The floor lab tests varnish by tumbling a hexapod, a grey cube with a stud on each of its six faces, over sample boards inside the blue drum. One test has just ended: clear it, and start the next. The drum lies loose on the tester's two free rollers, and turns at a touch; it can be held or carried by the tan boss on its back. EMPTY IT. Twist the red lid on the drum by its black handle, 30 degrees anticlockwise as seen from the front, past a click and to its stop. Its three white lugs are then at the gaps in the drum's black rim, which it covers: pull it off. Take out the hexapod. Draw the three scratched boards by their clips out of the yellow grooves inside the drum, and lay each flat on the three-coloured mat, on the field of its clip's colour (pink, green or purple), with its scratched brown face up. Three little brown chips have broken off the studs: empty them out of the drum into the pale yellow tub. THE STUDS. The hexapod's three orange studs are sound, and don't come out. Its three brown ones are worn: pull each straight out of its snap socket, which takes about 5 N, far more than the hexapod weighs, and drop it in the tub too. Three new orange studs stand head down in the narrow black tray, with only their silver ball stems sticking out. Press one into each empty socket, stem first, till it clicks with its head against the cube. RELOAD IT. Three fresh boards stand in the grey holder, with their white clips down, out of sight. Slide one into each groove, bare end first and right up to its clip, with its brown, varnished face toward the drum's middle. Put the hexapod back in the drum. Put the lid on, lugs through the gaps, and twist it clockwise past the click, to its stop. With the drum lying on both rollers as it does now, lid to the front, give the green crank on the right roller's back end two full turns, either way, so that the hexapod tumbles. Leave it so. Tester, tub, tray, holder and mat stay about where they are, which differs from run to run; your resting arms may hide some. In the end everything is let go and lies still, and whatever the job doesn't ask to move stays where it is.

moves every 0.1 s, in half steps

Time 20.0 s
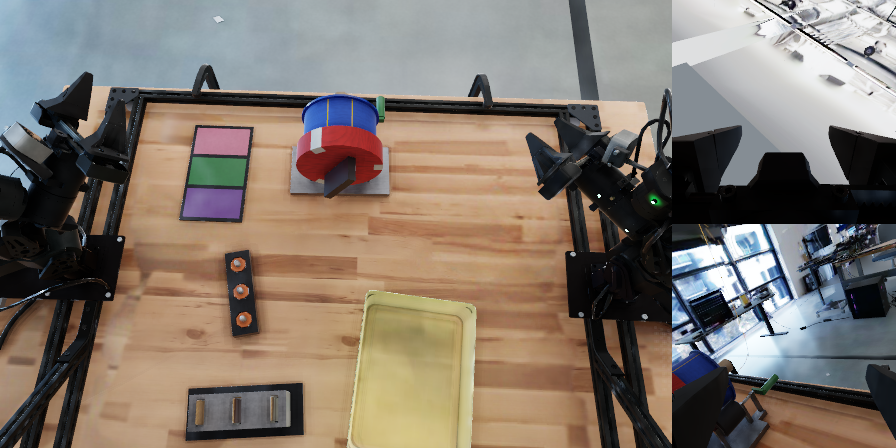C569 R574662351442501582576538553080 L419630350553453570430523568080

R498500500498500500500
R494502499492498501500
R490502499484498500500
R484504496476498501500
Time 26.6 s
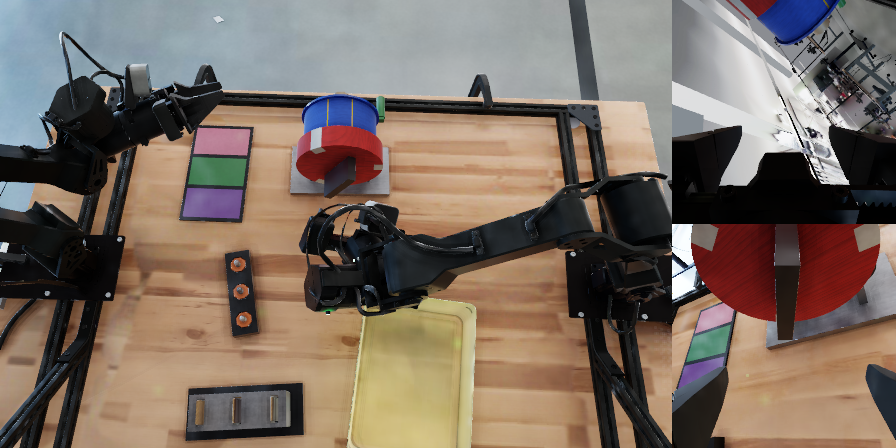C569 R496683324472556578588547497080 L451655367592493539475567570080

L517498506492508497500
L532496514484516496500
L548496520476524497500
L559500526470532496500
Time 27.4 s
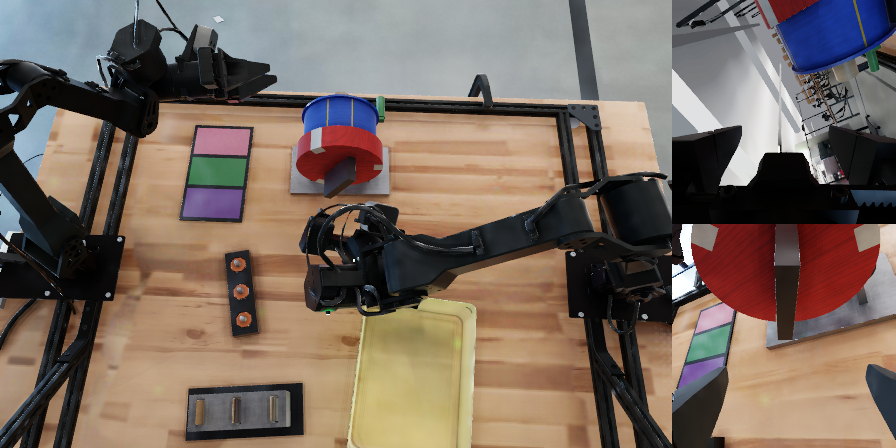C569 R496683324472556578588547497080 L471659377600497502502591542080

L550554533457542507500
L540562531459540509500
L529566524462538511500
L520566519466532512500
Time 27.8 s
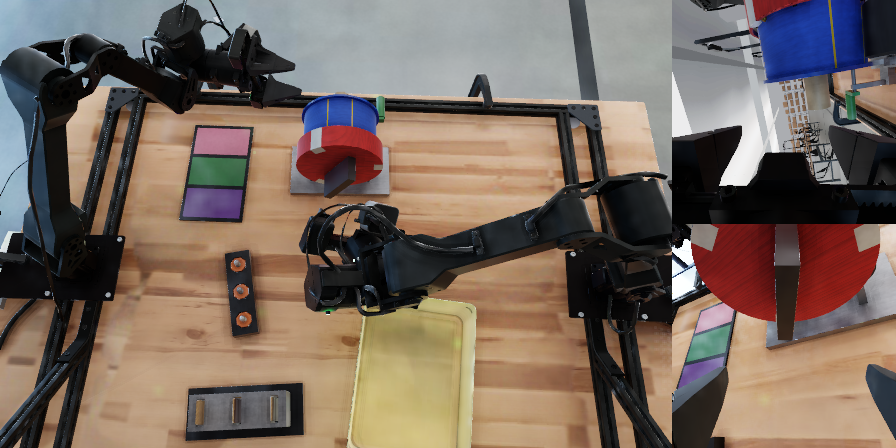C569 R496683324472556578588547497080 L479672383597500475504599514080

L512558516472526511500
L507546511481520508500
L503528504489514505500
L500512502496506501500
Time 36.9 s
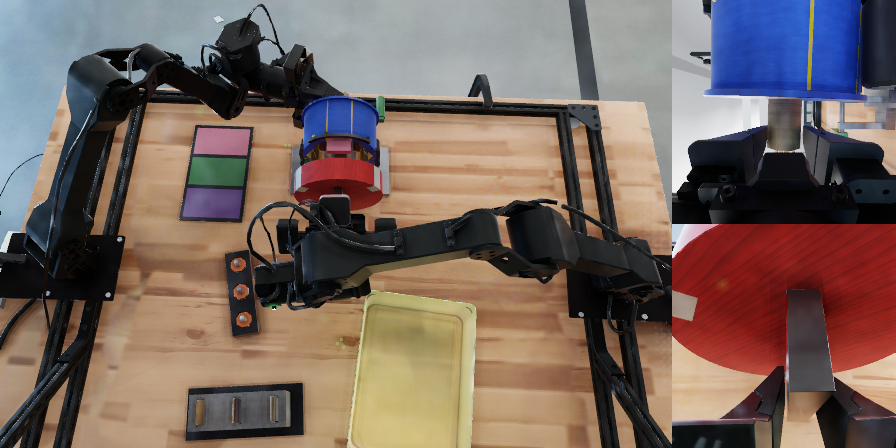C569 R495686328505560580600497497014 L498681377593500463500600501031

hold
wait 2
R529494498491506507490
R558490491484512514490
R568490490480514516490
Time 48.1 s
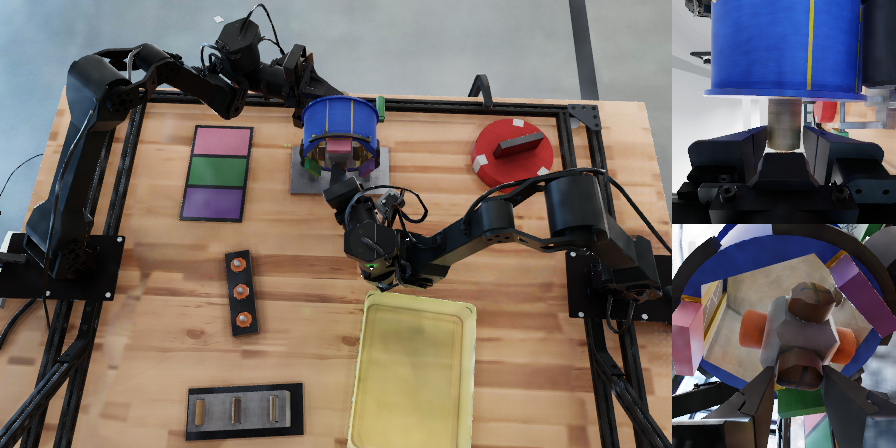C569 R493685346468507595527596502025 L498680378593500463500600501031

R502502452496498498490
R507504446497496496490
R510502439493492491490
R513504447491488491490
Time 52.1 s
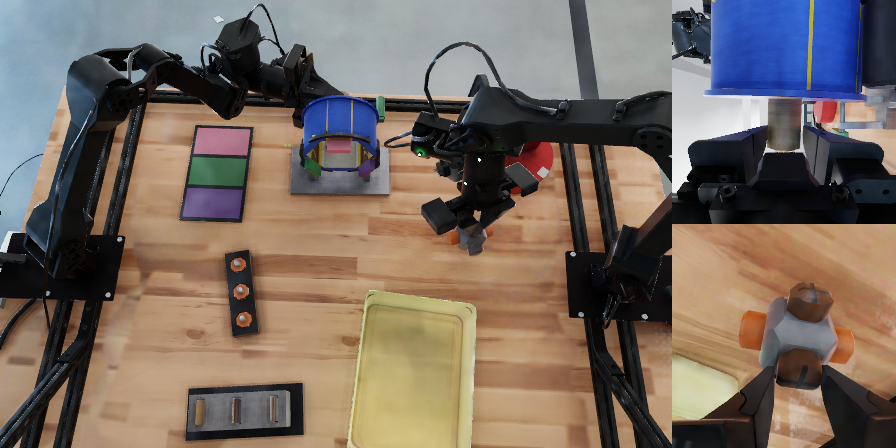C569 R553691319513595471591500541025 L498680378593500463500600501031

R510500499495494493490
R510500499495494493490
R506500501497494496490
hold
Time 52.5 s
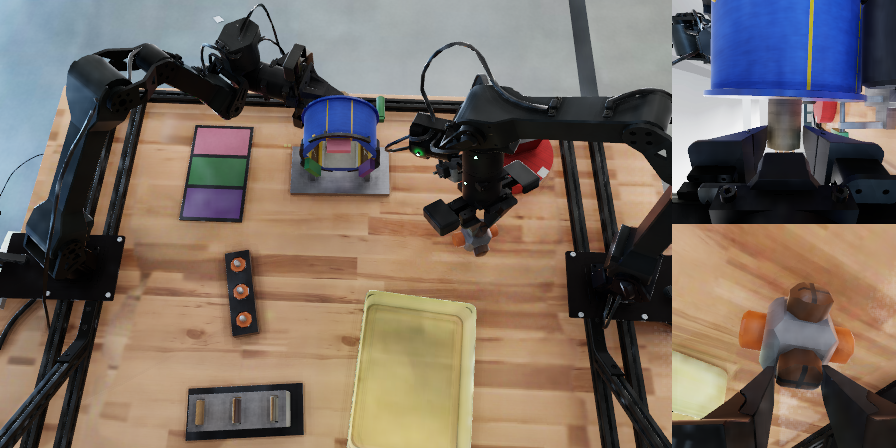C569 R554691319518593468590498544025 L498680378593500463500600501031

hold
hold
hold
R500510500500502502490
R500520500500504502490
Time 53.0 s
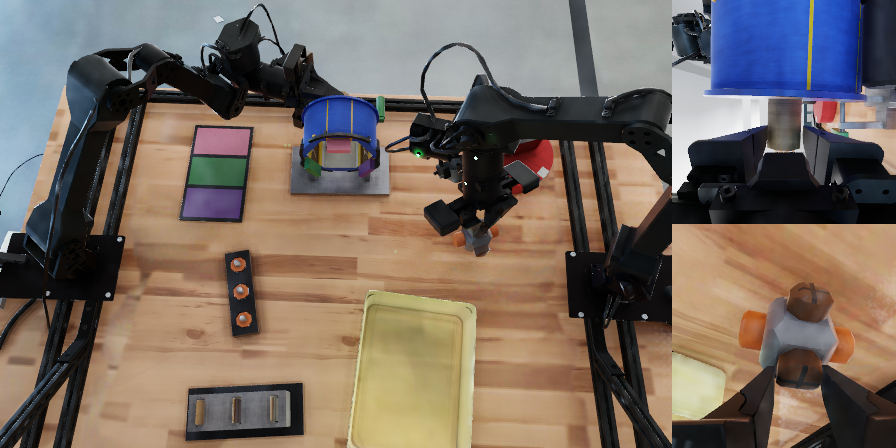C569 R555692319518593468590498544025 L498680378593500463500600501031

R500526498
R498526498500504502490
R500516498
R500506500
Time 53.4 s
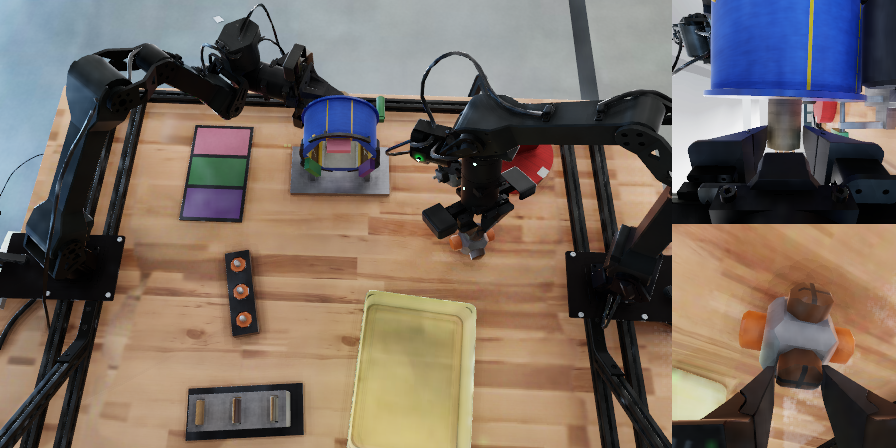C569 R554696319516594468591499543025 L498680378593500463500600501031

R500500500498500500520
R500500500500500500520
R500498500500500500517
hold
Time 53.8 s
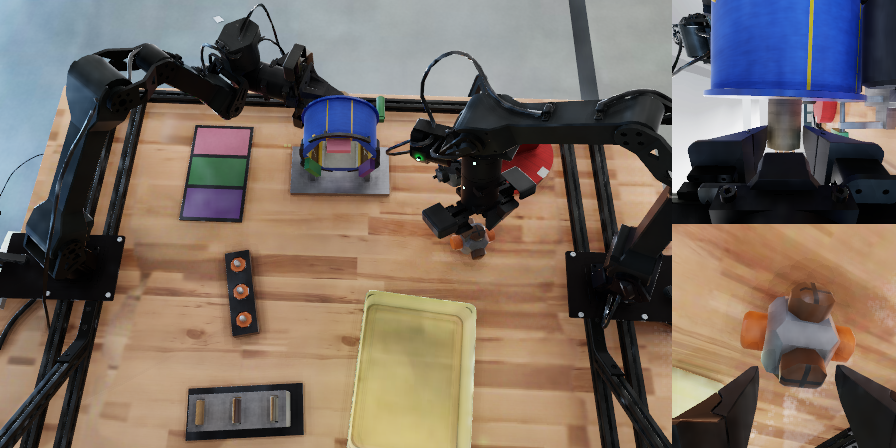C569 R554696319516593468591499542043 L498680378593500463500600501031

hold
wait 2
R494464513
R491426525
R491442521
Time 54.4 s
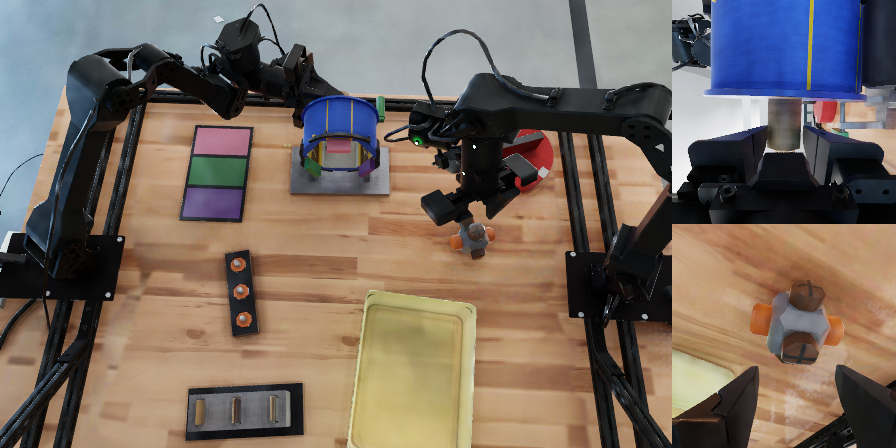C569 R553688321516593467591499542043 L498680378593500463500600501031

R499482506
hold
hold
hold
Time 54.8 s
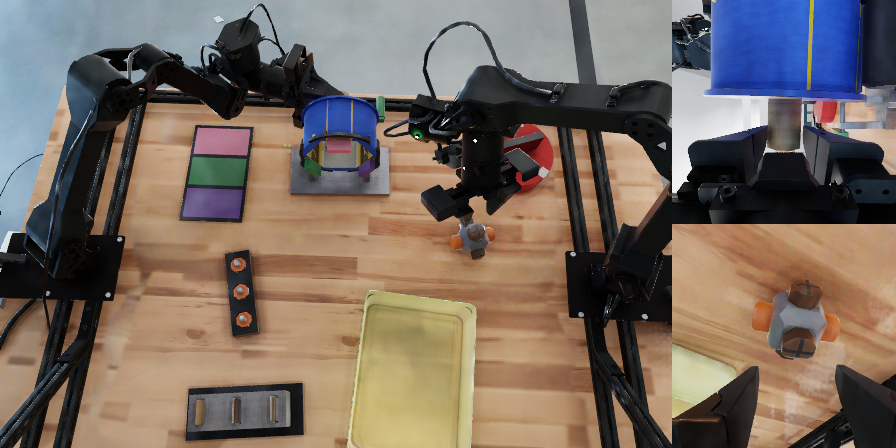C569 R553687322515593467591500542043 L498680378593500463500600501031

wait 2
R500504498516504504493
R500506498531504510493
R499508496537506513495
R501508496537506513500
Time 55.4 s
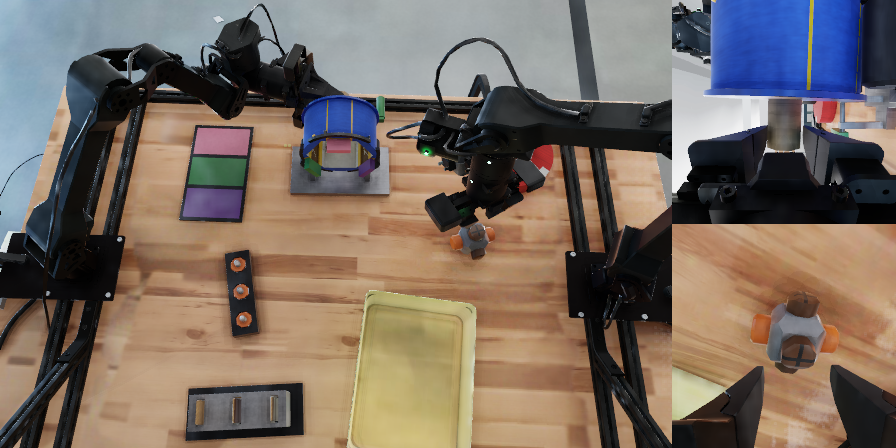C569 R553688321509599486592497540037 L498680378593500463500600501031

R501508496537508513500
R500508498536508515500
R500506498536506515500
R501506496537506513500
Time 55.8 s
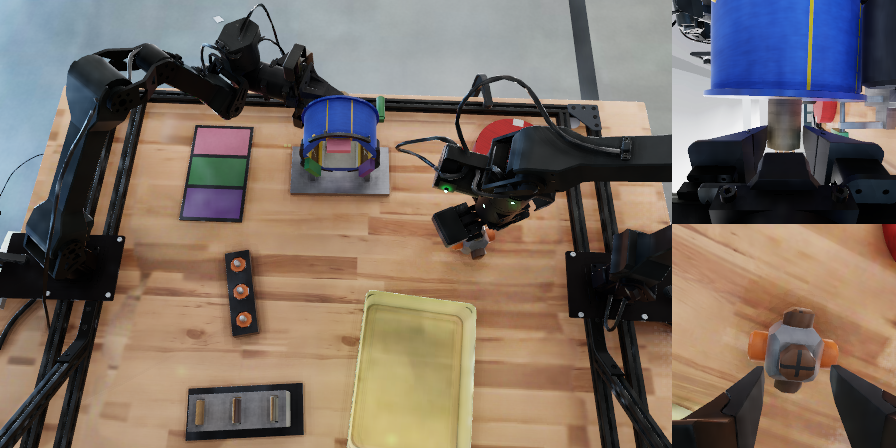C569 R553690321500599512593495536037 L498680378593500463500600501031

R501506496537506513500
R501506494537506513500
R502506496537508513500
R503506494537508513500
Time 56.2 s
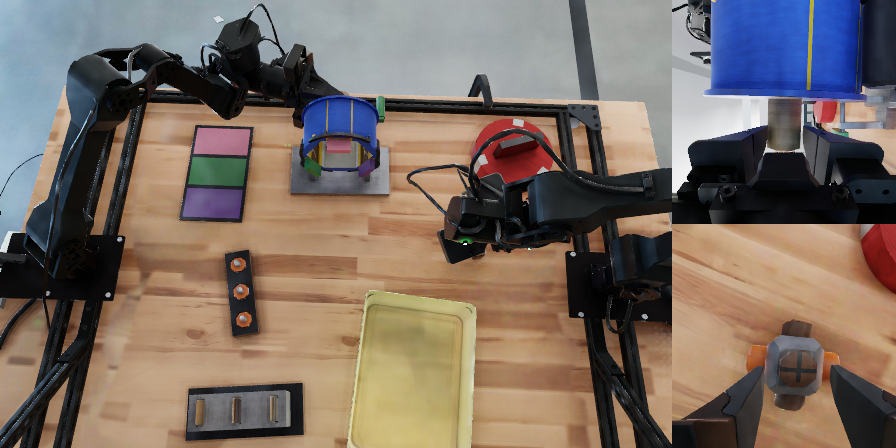C569 R554691320493592538595494531037 L498680378593500463500600501031

R502506496536506515500
R501504496536506515500
R502506496537506513500
R503506494537506513500
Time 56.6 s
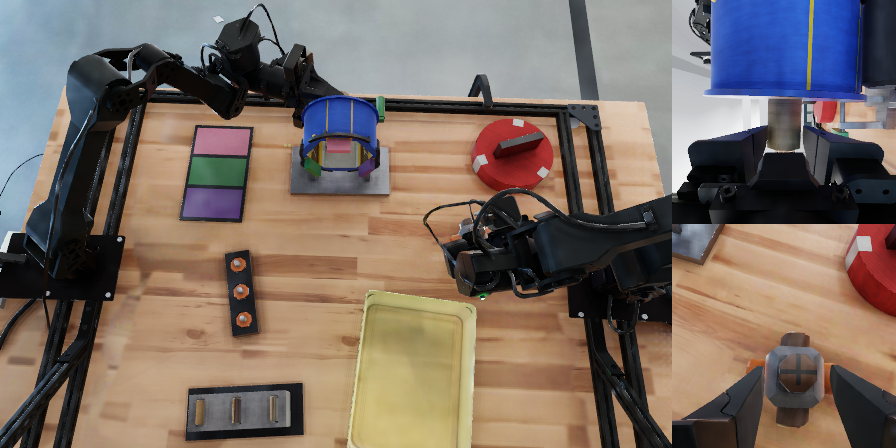C569 R554692319486578561596496527037 L498680378593500463500600501031

R505508495537508513500
R503506494537508513500
R502506496537506513500
R502506496535506512500
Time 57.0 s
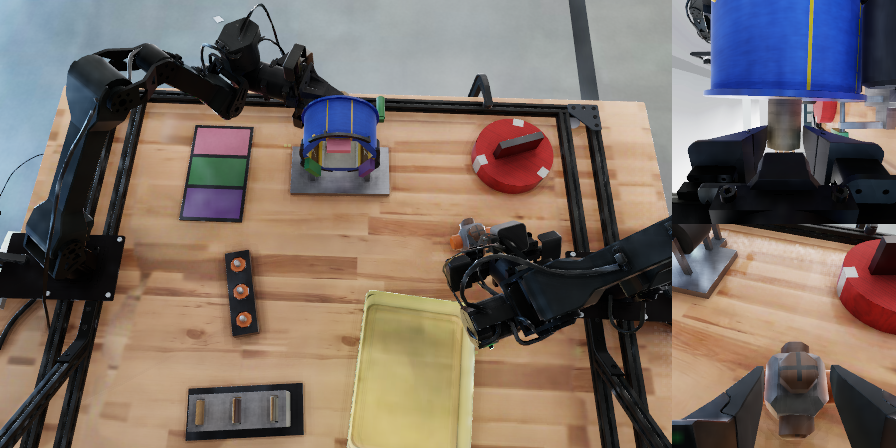C569 R554693319482558579597499523037 L498680378593500463500600501031

R501508504529504510500
R499510510523504509500
R495512520514502504500
R493514525506502501500
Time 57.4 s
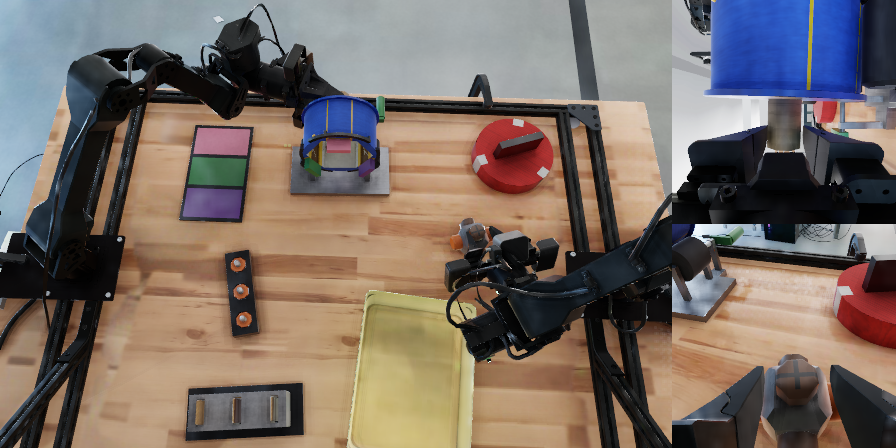C569 R554695321481546587598500521037 L498680378593500463500600501031

R498510518
R499504506
R502500500500500500462
R500500500500500500462
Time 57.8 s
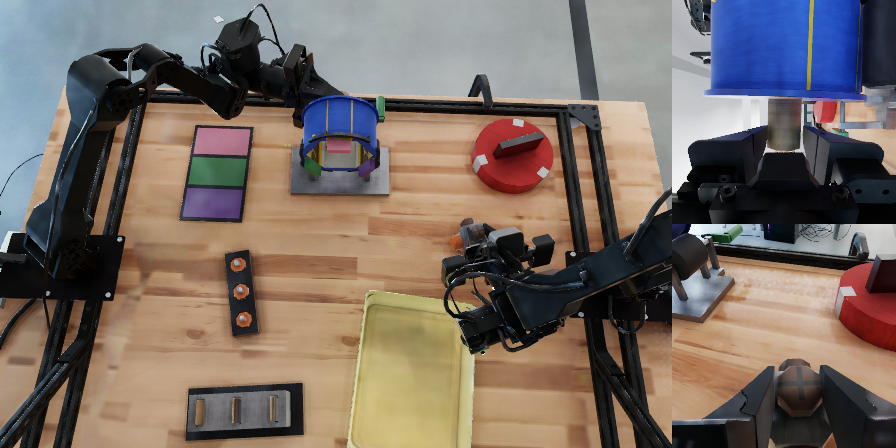C569 R554696323482545587598500521024 L498680378593500463500600501031

R500500502500500500476
R500500500500500502476
R500500500500500500476
R500492500
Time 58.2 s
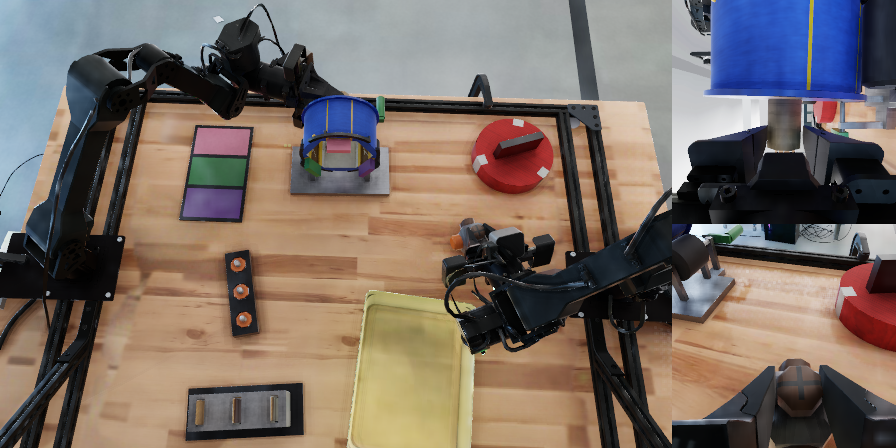C569 R554696323481545587598500521024 L498680378593500463500600501031

R500484500
R500462502498500500490
R499444504494500499490
R495456507484500498490
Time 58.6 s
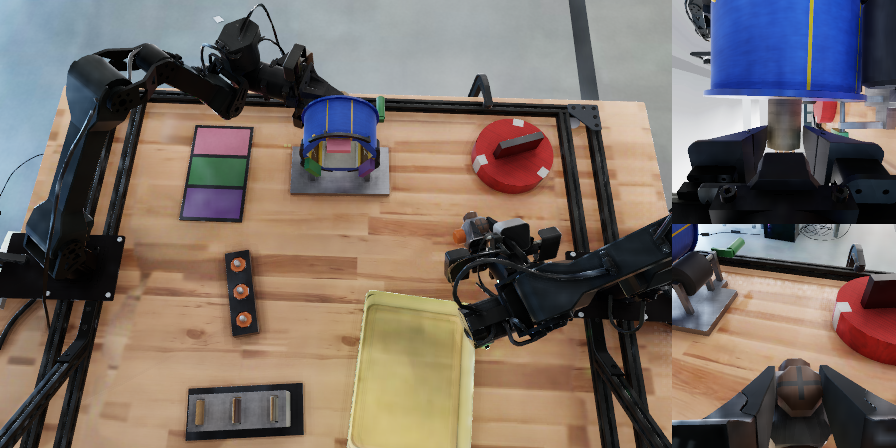C569 R554688323482548586598500520024 L498680378593500463500600501031

R495478511474498495490
R492498513467498494490
R492506515463498493490
R492512517461500493490
